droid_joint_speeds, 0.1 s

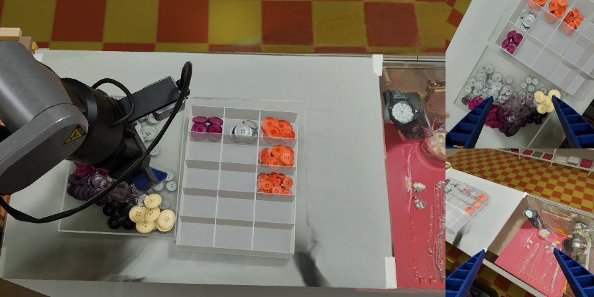R joints 57 -57 -93 -123 50 -76 61, 239 -410 223, 73 32 -61, 39 -92 -1, 102. L joints -110 72 -82 -98 -66 -72 -78, 421 115 121, 16 -30 -94, -89 -46 0, 89. Camera 126 19 888, 35 -2 -93, -6 -100 0

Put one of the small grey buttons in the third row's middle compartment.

[0.00, 0.00, 0.00, 0.00, 0.00, 0.00, 0.00, 0.00, 0.11, -0.62, -0.11, 0.82, -0.05, -0.36, 0.96, 0.55]
